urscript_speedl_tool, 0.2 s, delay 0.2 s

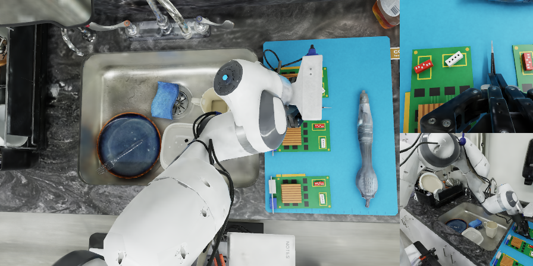R 172 839 135, 58 82 -3, -5 0 -100, 4. Camera 865, -13 99 8, 99 13 0

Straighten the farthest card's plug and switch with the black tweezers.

speedl(in_tool([0.016, -0.019, -0.035, 0.02, -0.54, 0.40]), a=5)
rq_move(255)
